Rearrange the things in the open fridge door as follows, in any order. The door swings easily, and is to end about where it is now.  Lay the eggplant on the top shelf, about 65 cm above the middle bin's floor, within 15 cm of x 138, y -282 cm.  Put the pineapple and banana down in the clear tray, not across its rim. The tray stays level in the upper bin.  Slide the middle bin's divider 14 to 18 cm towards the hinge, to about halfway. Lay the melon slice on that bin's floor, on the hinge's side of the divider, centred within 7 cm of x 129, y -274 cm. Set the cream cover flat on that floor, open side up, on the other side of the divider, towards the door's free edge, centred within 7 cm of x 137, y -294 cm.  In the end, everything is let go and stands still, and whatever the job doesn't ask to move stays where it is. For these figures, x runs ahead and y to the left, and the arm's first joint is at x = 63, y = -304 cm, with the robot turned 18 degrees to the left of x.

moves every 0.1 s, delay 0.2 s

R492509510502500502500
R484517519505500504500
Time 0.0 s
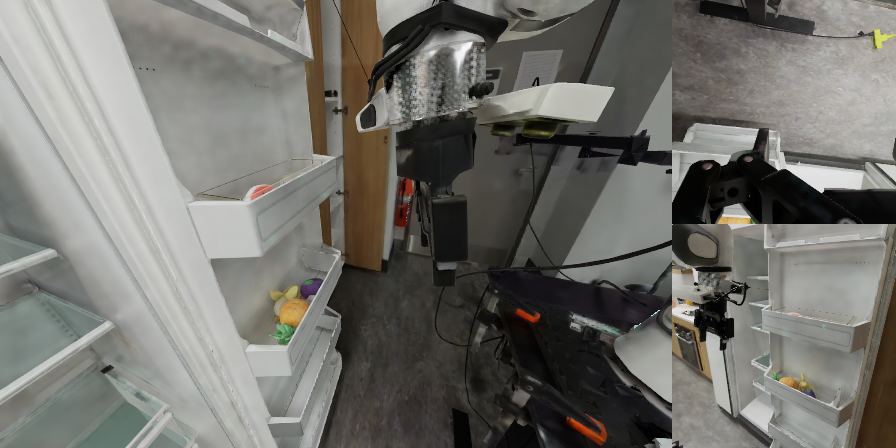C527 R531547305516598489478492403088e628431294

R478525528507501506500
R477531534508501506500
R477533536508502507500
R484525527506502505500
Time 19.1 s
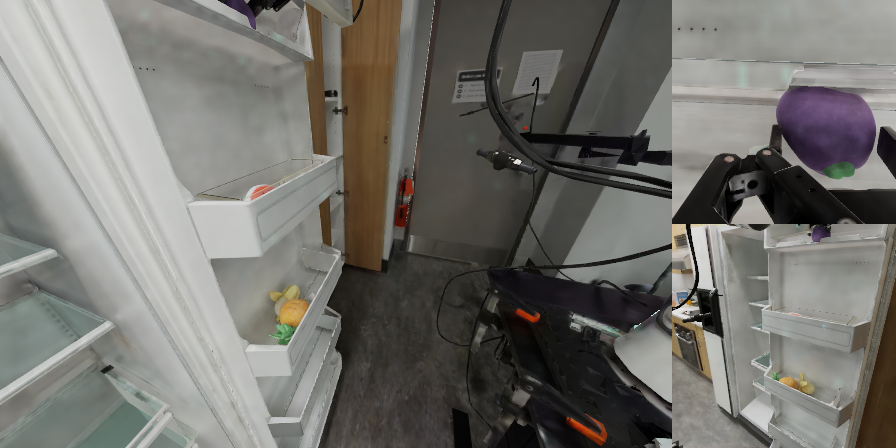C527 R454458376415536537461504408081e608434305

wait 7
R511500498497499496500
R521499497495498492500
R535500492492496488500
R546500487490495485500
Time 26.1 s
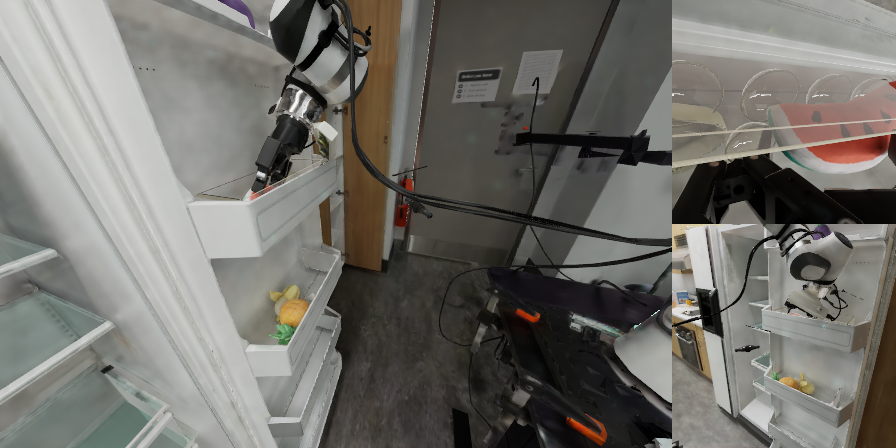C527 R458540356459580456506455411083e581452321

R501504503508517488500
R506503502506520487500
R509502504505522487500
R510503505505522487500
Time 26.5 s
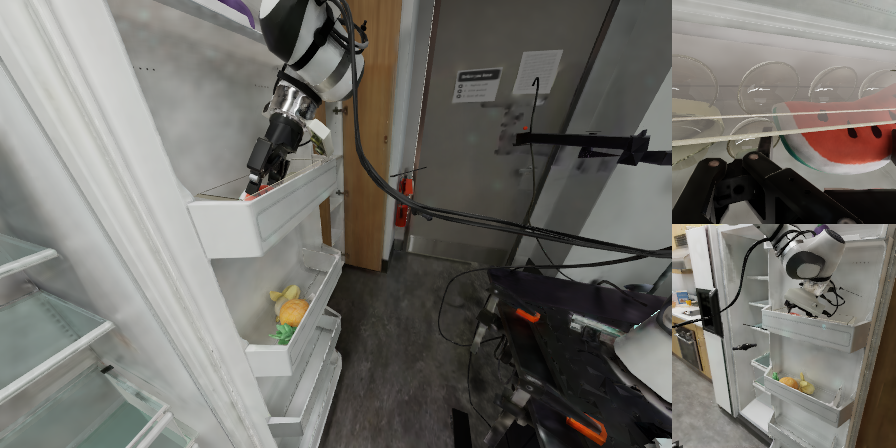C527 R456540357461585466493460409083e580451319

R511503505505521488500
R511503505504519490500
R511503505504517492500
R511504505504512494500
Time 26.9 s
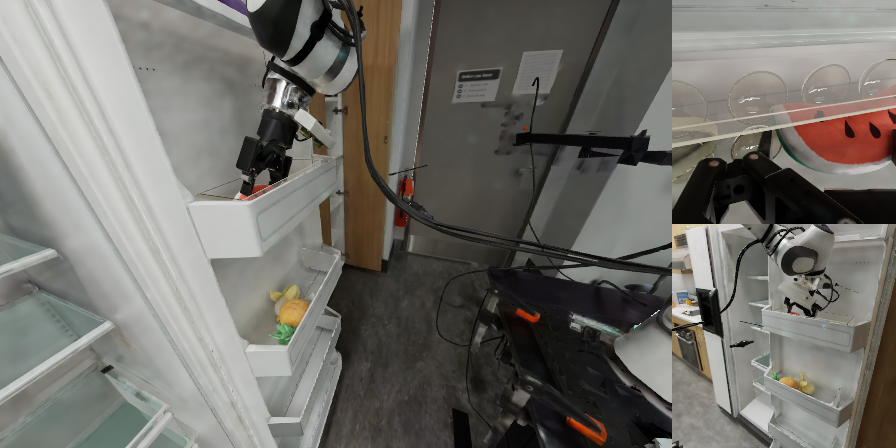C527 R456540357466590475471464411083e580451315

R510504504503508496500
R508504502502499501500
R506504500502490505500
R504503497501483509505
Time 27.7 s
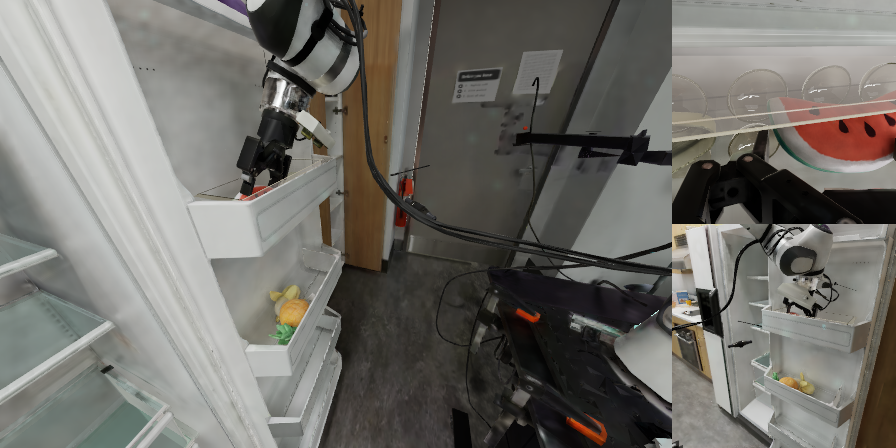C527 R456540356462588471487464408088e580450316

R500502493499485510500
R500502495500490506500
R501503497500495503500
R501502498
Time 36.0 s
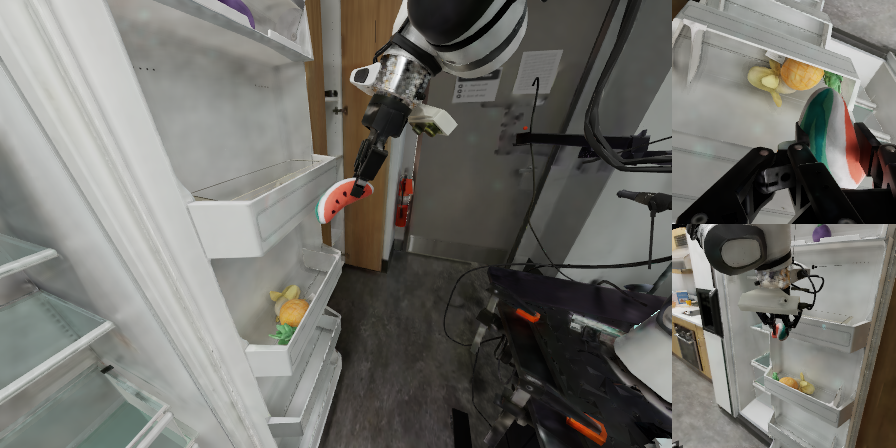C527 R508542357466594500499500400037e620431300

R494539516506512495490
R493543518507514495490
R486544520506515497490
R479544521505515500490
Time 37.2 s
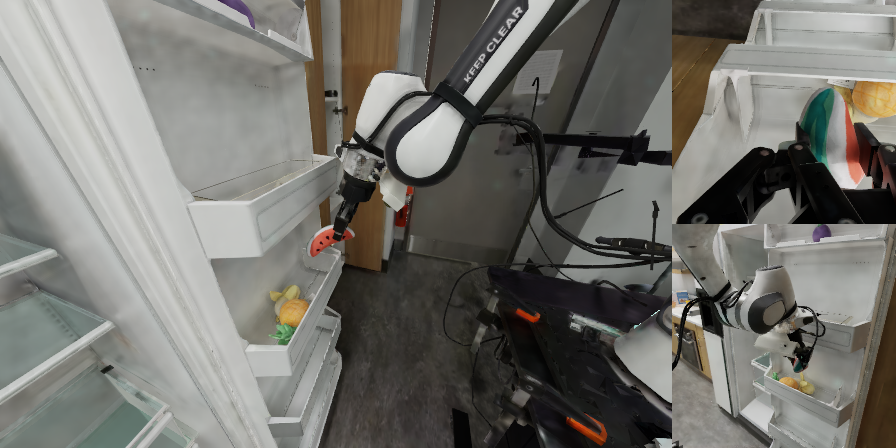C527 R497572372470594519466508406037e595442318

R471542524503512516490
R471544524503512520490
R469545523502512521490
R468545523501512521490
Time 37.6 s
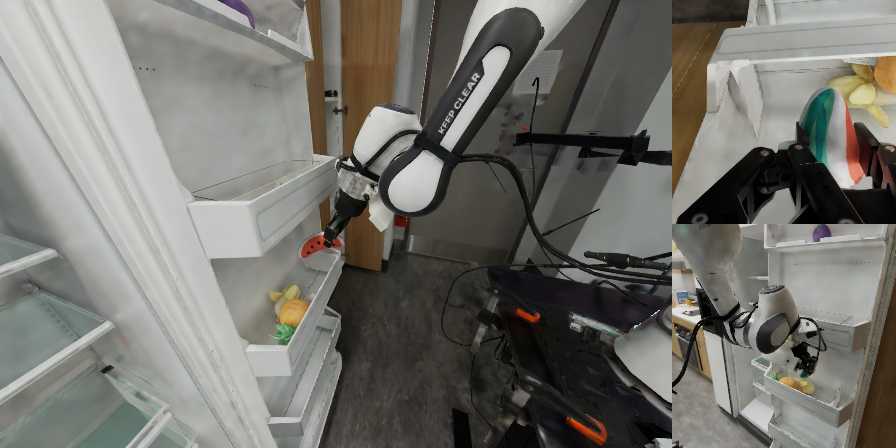C527 R490583379457587526453503412037e584452324

R470537519501510517490
R469536519500509515490
R468536520499508513490
R466538520498507514490
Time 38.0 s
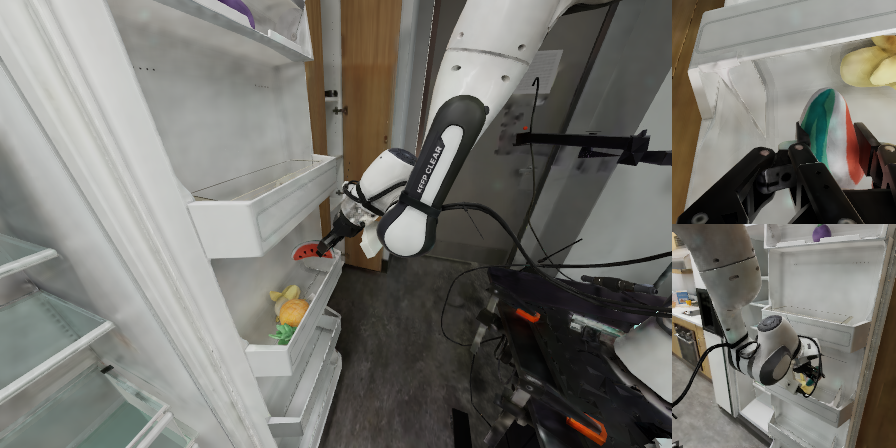C527 R484594384446578531444495417037e574464330

R472529515499505510490
R475535512498502502490
R478538509497499495490
R478539507497498491490
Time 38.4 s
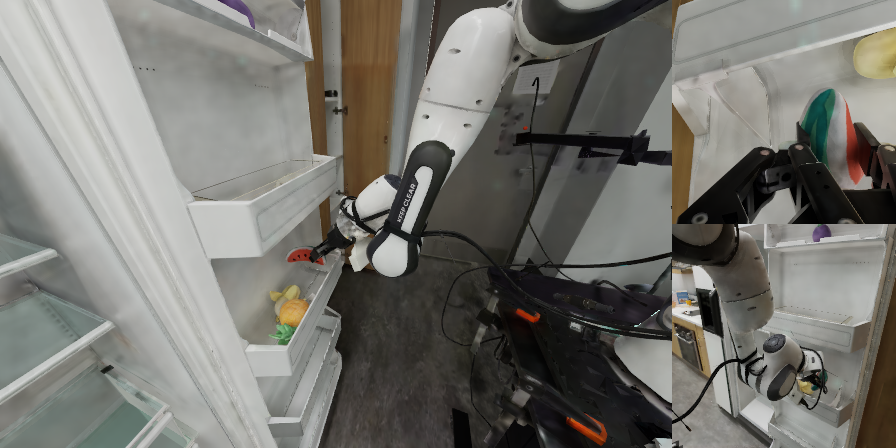C527 R479603389443575533441491420036e568475335

R482530505498498492490
R490528500498496490490
R497527496498495487490
R500526493498494486490
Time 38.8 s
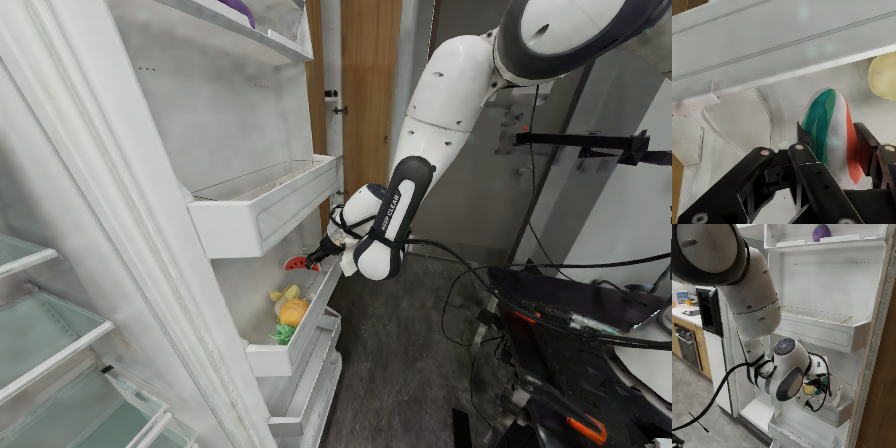C527 R475610392449580531441493420036e566480336

R500520493499494489490
R500518493499494491490
R500518494500495492490
R501518495500495492490
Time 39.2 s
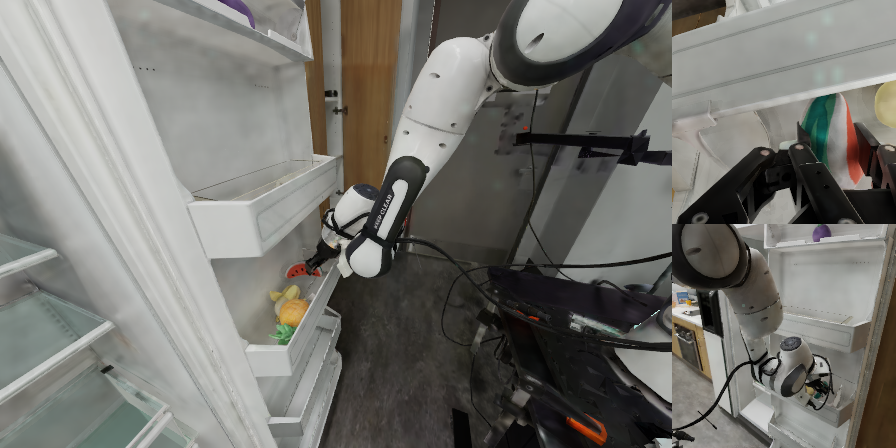C527 R476615391457586527443497418036e566481336

R500517495500495492490
R499517495500496493490
R499517496500496493490
R498515496500496494490
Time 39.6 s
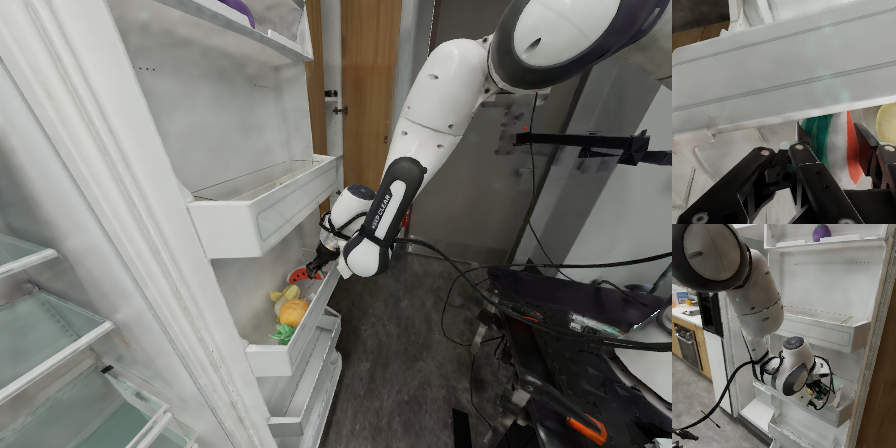C527 R477618390461589525444499417036e565482336

R498512497501496495490
R498509497501497497490
R498508497501497497490
R499507497501497497490
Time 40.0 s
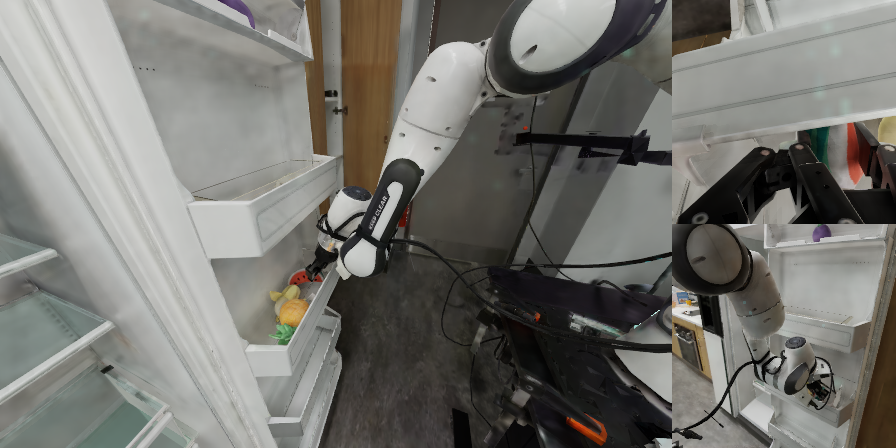C527 R477620390463590524445500417036e565483336

R499507497501497497490
R499506497
R500505499
R501504500
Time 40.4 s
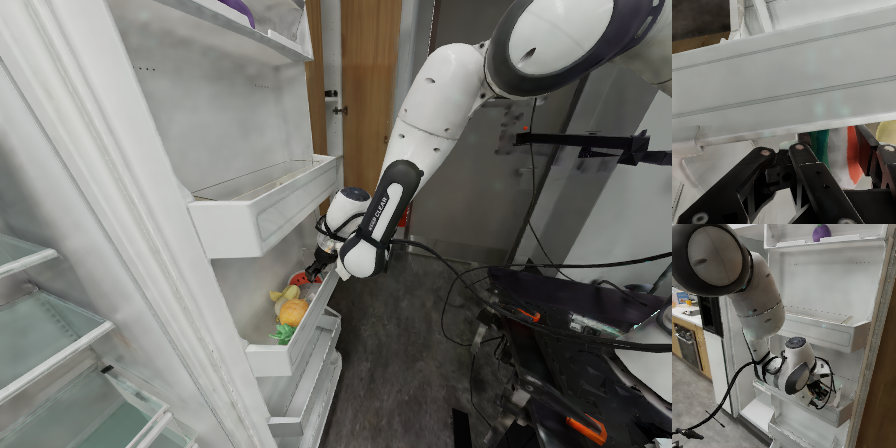C527 R476621389464590523447501415036e564484336

R501503500
R502502500
R502502500
R502502500
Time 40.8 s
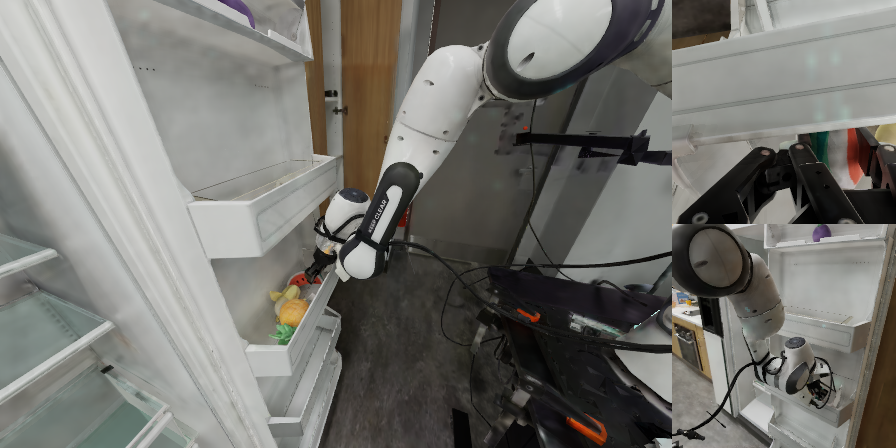C527 R476622389465590524448502415036e564485335

R502501500
hold
hold
R501501500500500500524
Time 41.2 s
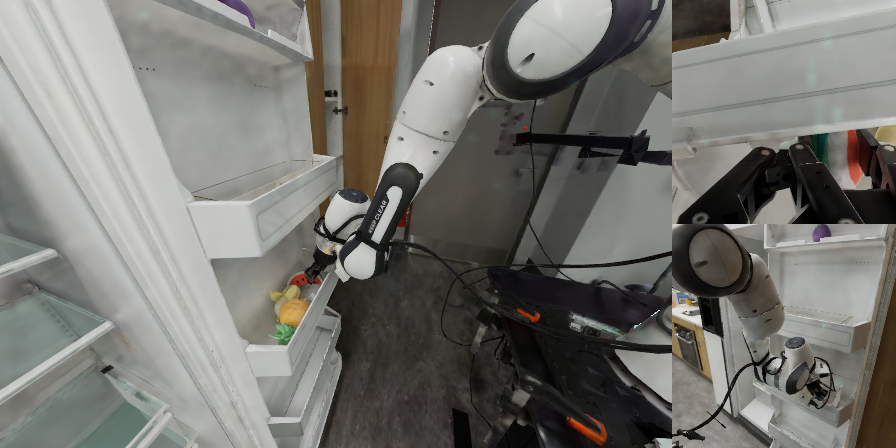C527 R476622389465591524447502415036e564485335

R501501500500500500524
R501500500500500500524
R499498500500500501517
R497496500500500501508
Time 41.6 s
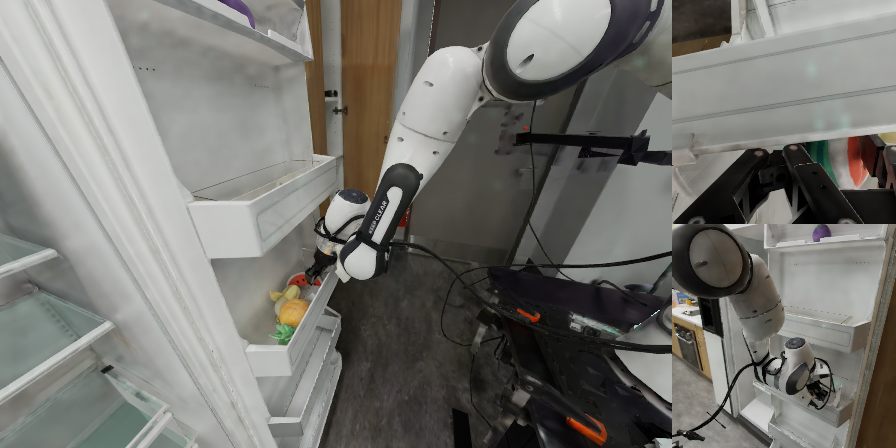C527 R478623389466591524447502415056e564485335

R496495500
R497495500
R497496499
R498497499
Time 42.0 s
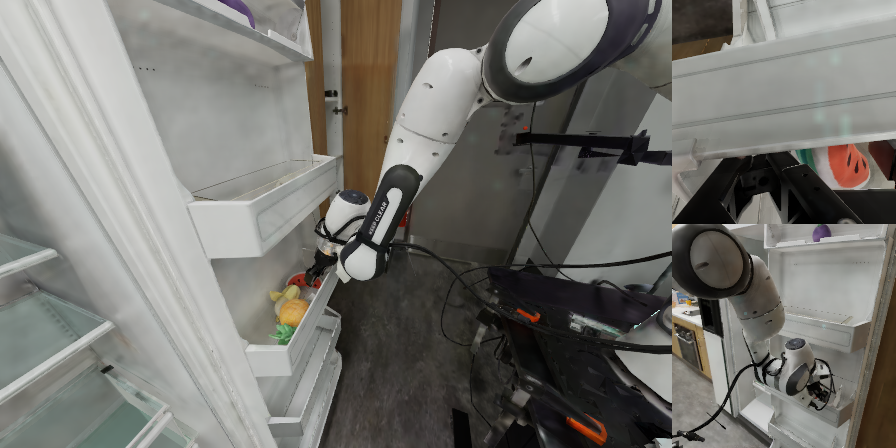C527 R477623389466591524447502415060e564485335

R499497498
R500498498
R500498498
R501485498500497504500
R501473497501494507500
R506462493502490511500
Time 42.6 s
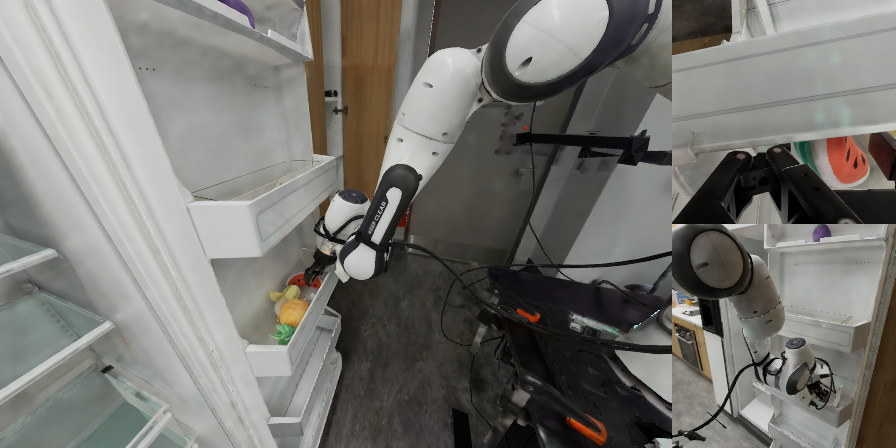C527 R476622389465590524447502415060e565484336

R512457490503487514500
R517461483503484515500
R519467477503483516500
R515476469503482515500
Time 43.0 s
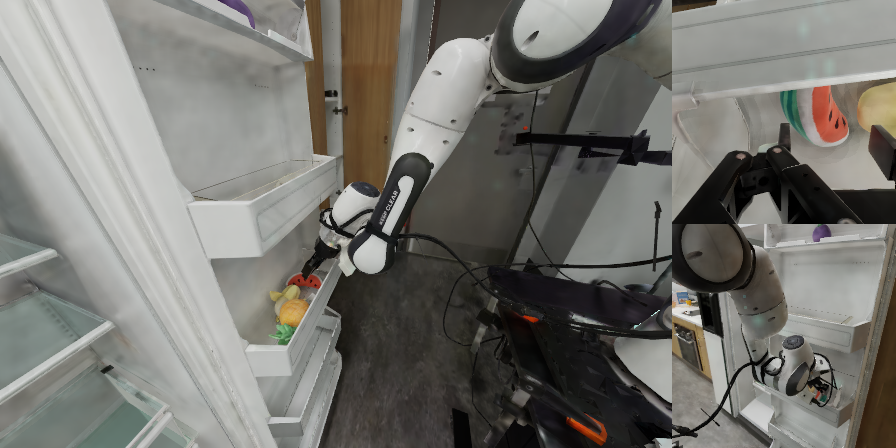C527 R475611387450584522456497410060e570480341

R510483465502482513500
R506489472502486509500
R496497480502488505489
R490503488503490503489
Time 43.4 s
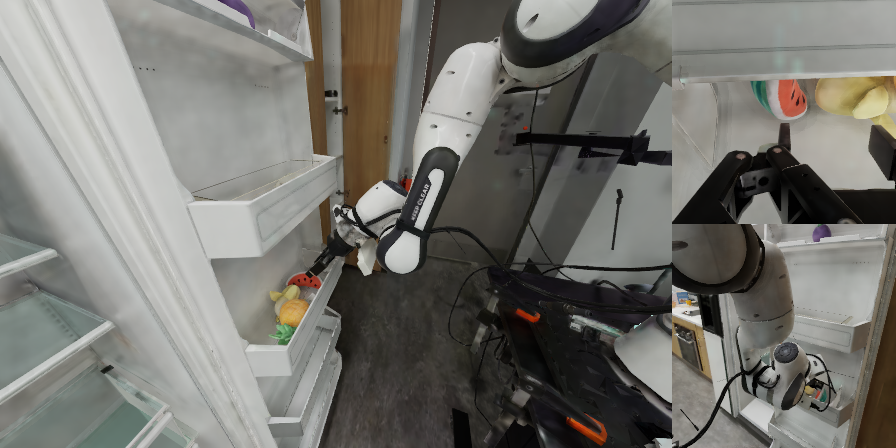C527 R477605377435575512474493404059e577478349

R486507492503491501492
R485510497503492501500
R488510502503494500500e504517513
R489509506503495500495
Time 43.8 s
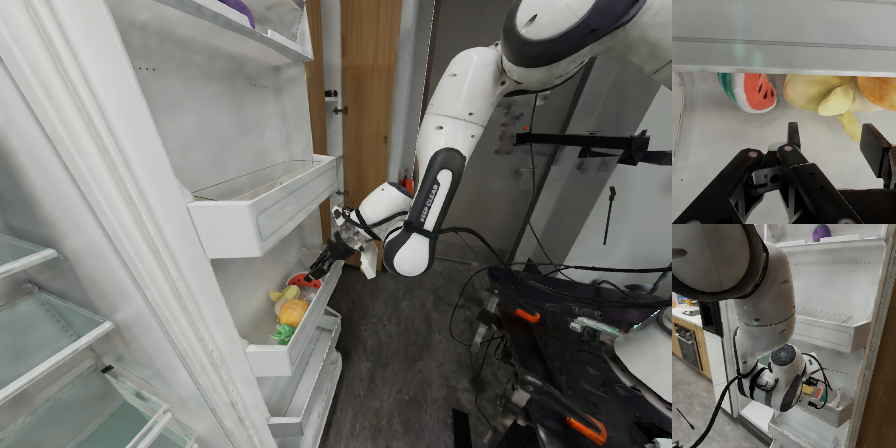C527 R475605372434574508481493402049e579479351

R490508508503496501500
R489508509503496501500
R489509508504496500500
R488509507504496500500
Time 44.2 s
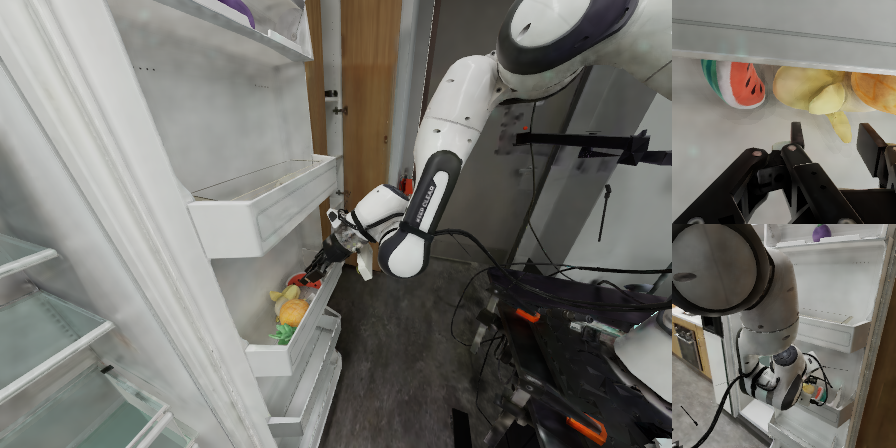C527 R472606372433574506486495401044e579482353

R490508507503497500500
R493507506502498500500
R495507506
R497506506
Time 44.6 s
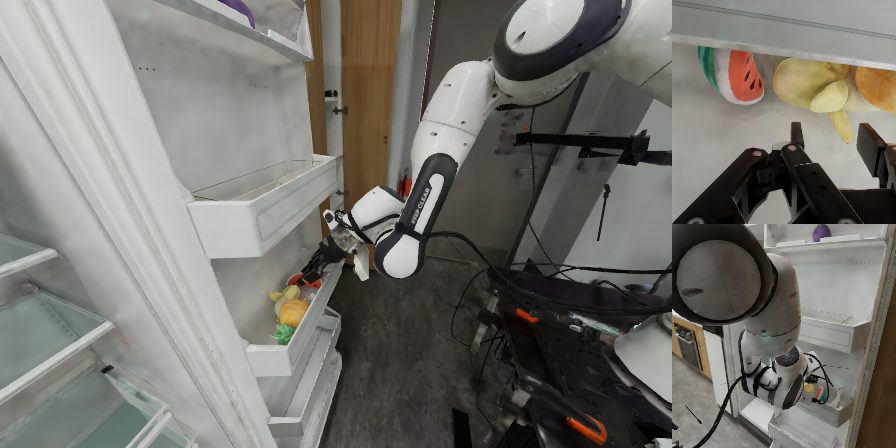C527 R470606372432573505489497401044e579483353

R498506506
R498506506
R498505506
R499503504
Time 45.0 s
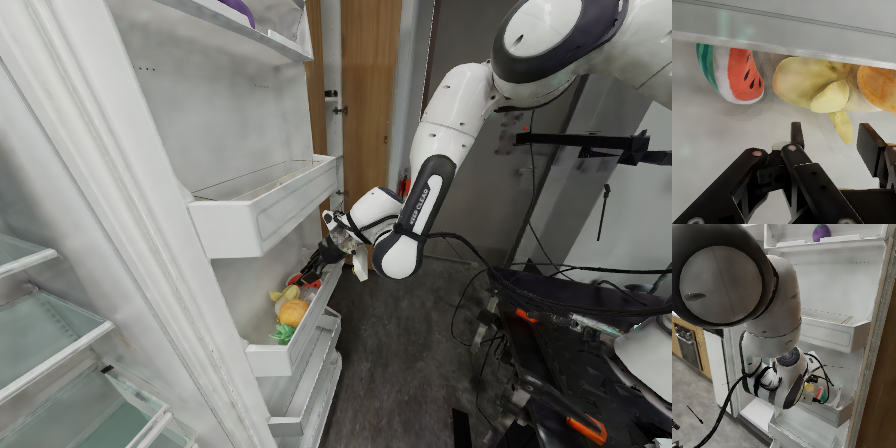C527 R469607372432574505490498401044e579485354

R500502503
hold
hold
hold
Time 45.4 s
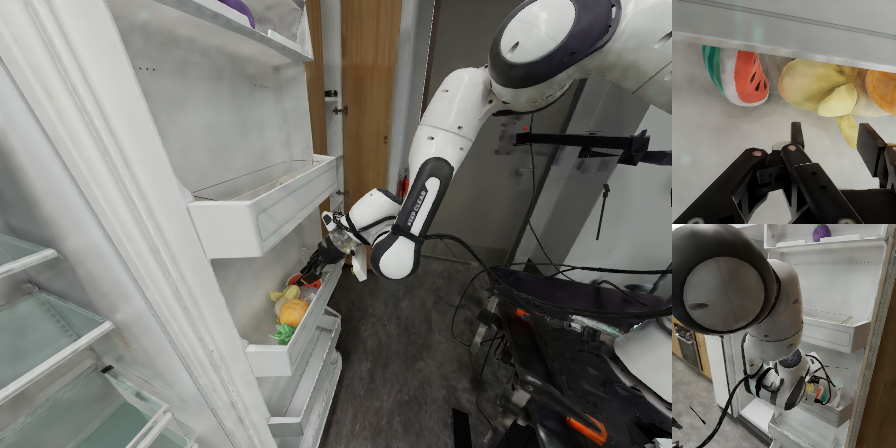C527 R469608374432573506490498401044e579486354

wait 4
R488499495504494499500
R475499490508489498500
R465503485510485498500
R462507484510484498500
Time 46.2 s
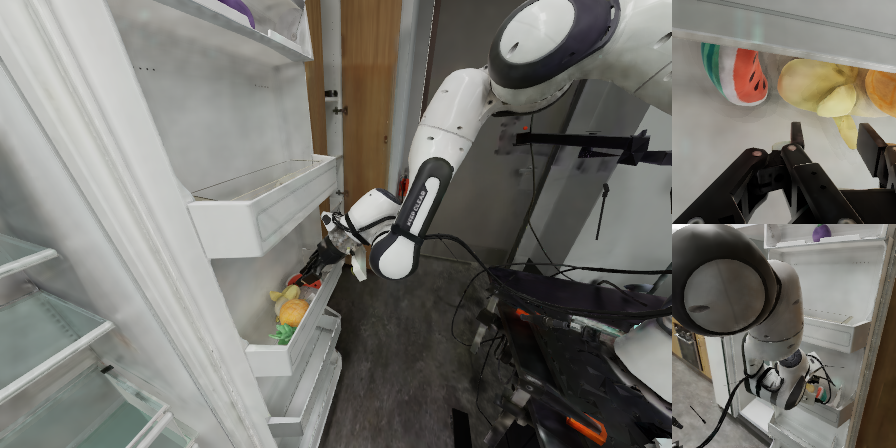C527 R466608372433574504496502400044e578487354

R465510485509486499500
R472515490507489499500
R478517494506492500500
R482517496505493500500
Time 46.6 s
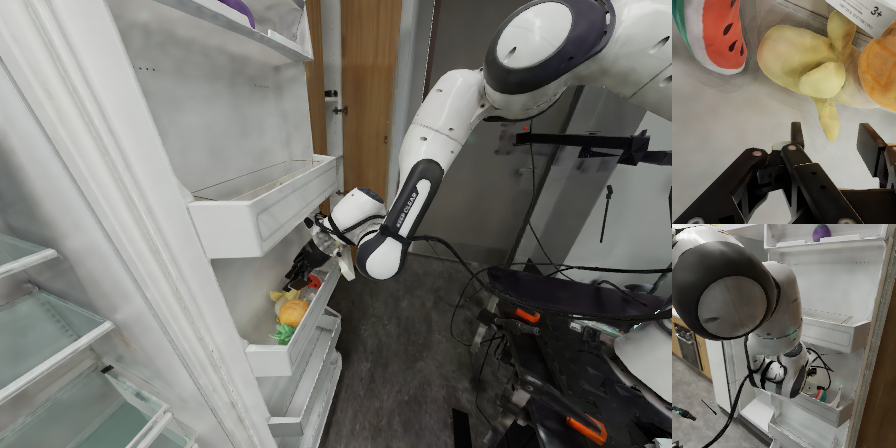C527 R457609367435576501510510401044e575490353

R486514497503495500500
R487511498503496500500
R488510499502497500500
R489509499502497500500
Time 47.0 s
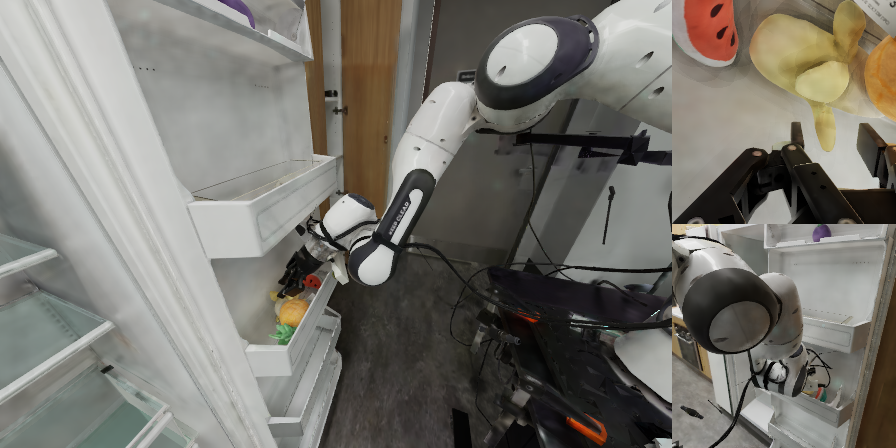C527 R455613366435576500515513402044e574494353

R490508498502498500500
R491508498502498501500
R491508498502497501500
R492507498502498500500
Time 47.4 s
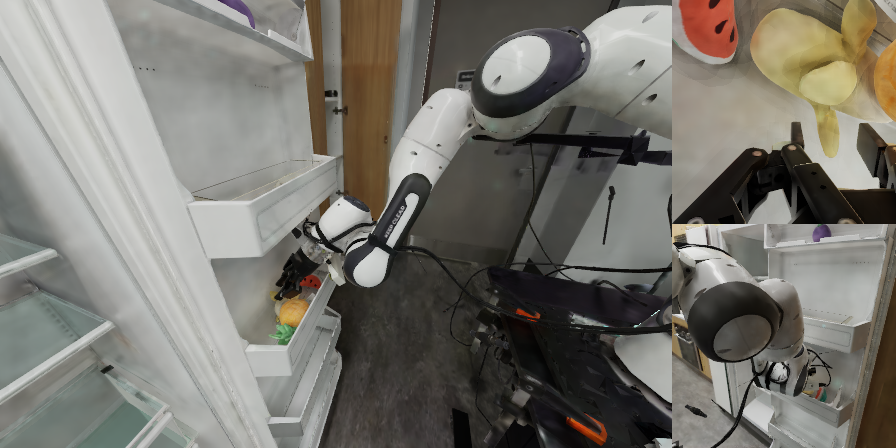C527 R452615367435576500517514403044e573497353

R494506498
R495504498
R496503498
R497503498
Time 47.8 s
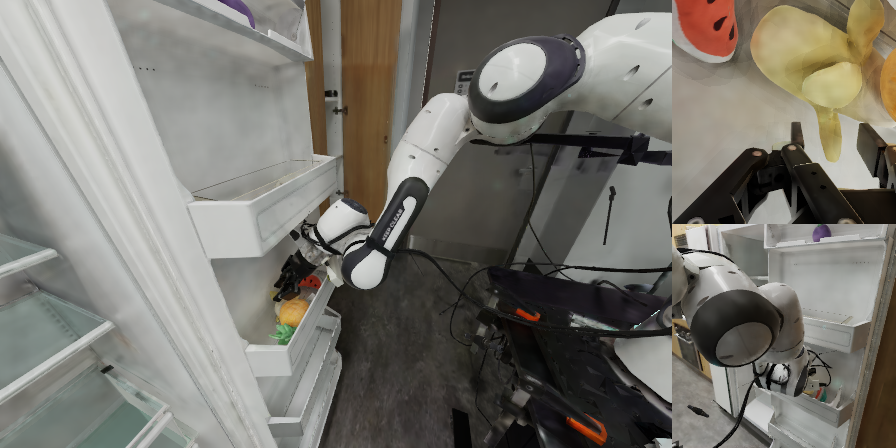C527 R451616367436576500518515403044e573499353

R497503498
R498503498
R499502499
hold
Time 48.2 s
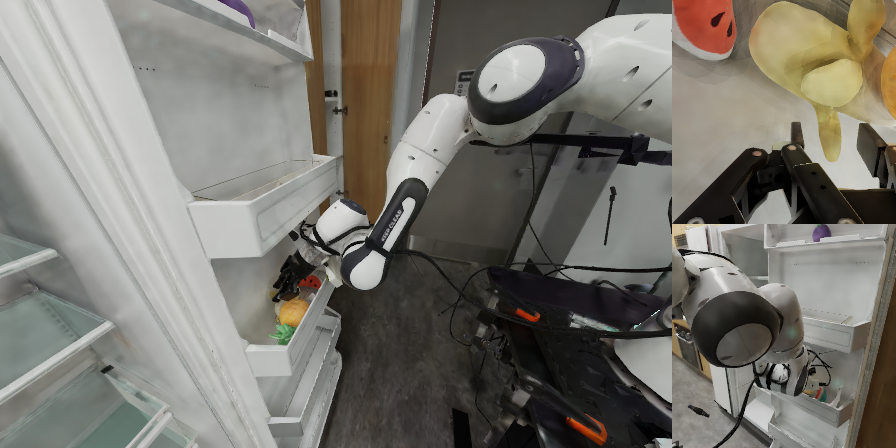C527 R451616366435576500518515403044e572499353

hold
R501500502
hold
hold
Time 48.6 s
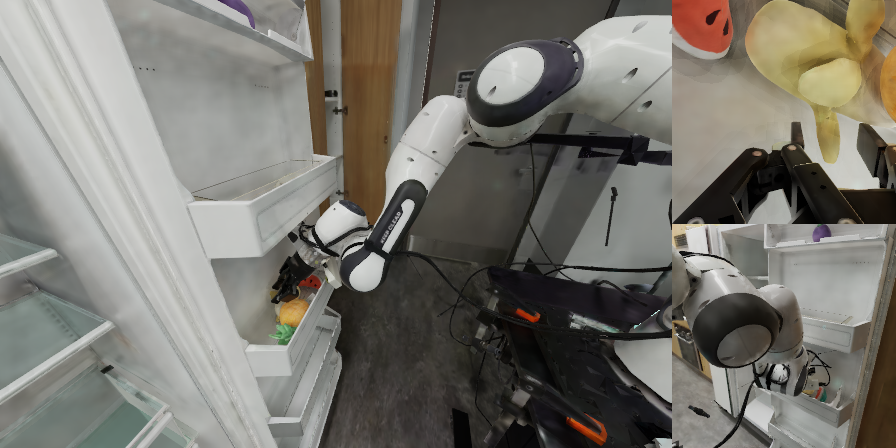C527 R450616366436577500519516403044e572500352

hold
hold
hold
R500499499500500501460
R500499499500500501460
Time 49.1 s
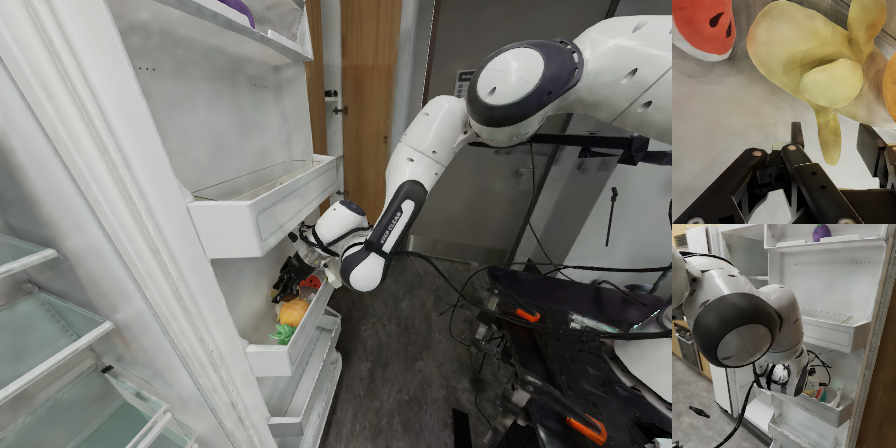C527 R451617366436577500519516403044e572500352

R500499500500500501460
R500498500499500501469
R500499500499500500478
R500499500499500500488
